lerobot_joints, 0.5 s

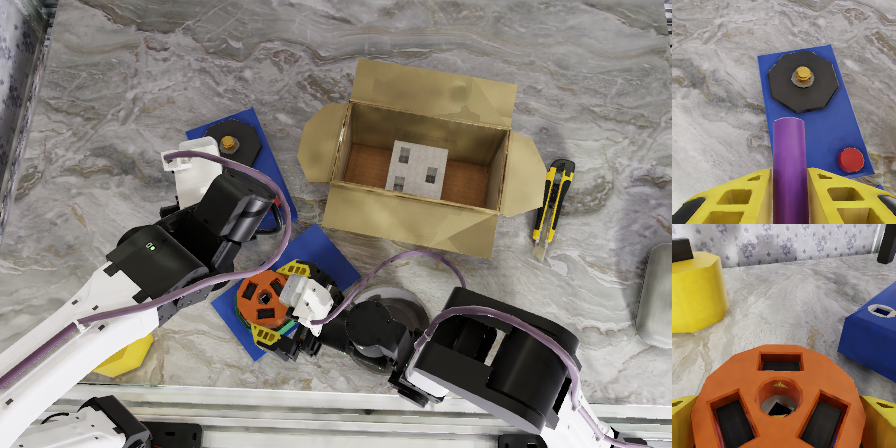R joints 62 123 34 77 -5 -1, 202 116 57, 37 91 -19, 93 -38 -1, 78. L joints -40 75 57 -39 -36 -42, 308 185 187, 71 19 -68, 26 -97 1, 15. Camera -3 -5 935, 35 3 -94, 4 -100 -2
{"right_j1.pos": 62.2, "right_j2.pos": 122.7, "right_j3.pos": 34.5, "right_j4.pos": 77.0, "right_j5.pos": -5.2, "right_j6.pos": -1.2, "right_grip.pos": 84, "left_j1.pos": -40.1, "left_j2.pos": 74.6, "left_j3.pos": 57.2, "left_j4.pos": -39.2, "left_j5.pos": -35.8, "left_j6.pos": -42.1, "left_grip.pos": 17}

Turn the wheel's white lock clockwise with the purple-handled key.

{"right_j1.pos": 62.2, "right_j2.pos": 122.7, "right_j3.pos": 34.5, "right_j4.pos": 77.0, "right_j5.pos": -5.2, "right_j6.pos": -1.2, "right_grip.pos": 40, "left_j1.pos": -40.3, "left_j2.pos": 60.0, "left_j3.pos": 47.8, "left_j4.pos": -35.3, "left_j5.pos": -17.9, "left_j6.pos": -16.9, "left_grip.pos": 0}
